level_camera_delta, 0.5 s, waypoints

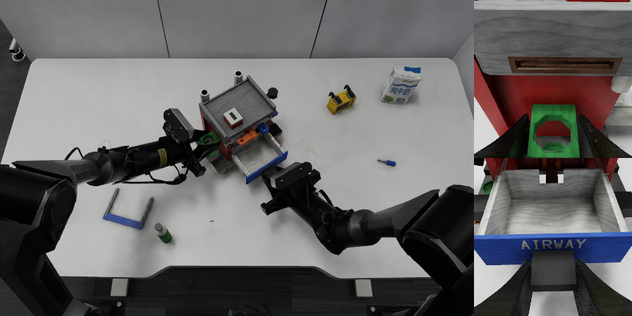R 79 776 324, -49 50 71, 82 0 57, 30. L -65 745 396, 72 49 49, 56 -1 -83, 32. Camera 840, 0 90 43, 100 0 0

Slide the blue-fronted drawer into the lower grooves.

R491499515501500500470 L500500500500500500468
